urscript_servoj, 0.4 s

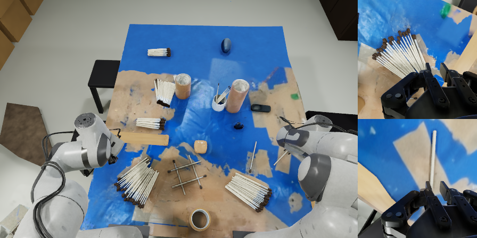R joints -12 19 -12 -133 3 152 19, 479 -521 52, 0 -3 -100, 72 69 -2, 24. L joints 9 -29 2 -158 1 128 79, 353 369 210, 0 0 -100, 94 35 0, 25. Camera 43 51 1140, 49 3 -87, 5 -100 0
servoj([-0.2090, 0.3275, -0.2146, -2.3216, 0.0570, 2.6541, 0.3235]) # right
rq_move(186) # right
servoj([0.1559, -0.4979, 0.0376, -2.7519, 0.0092, 2.2413, 1.3748]) # left
rq_move(183) # left

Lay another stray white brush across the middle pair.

servoj([-0.2063, 0.3650, -0.2133, -2.3227, 0.0588, 2.6960, 0.3275]) # right
servoj([0.1584, -0.4943, 0.0340, -2.7549, 0.0048, 2.2466, 1.3727]) # left
rq_move(184) # left
